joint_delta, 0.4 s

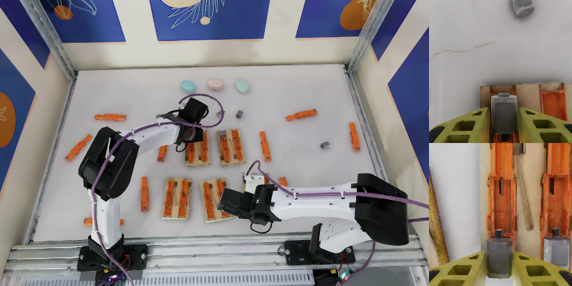R joints 71 80 40 -42 24 74, 141 -108 40, 43 0 -90, -6 -100 -3, 19. L joints -34 114 76 -25 -15 -29, 411 82 42, 51 -2 -86, -1 -100 2, 19. Camera -178 -4 954, 51 0 -86, -3 -100 -2

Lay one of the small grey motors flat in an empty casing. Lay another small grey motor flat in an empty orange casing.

R500514499496500499487 L501512497506503494489
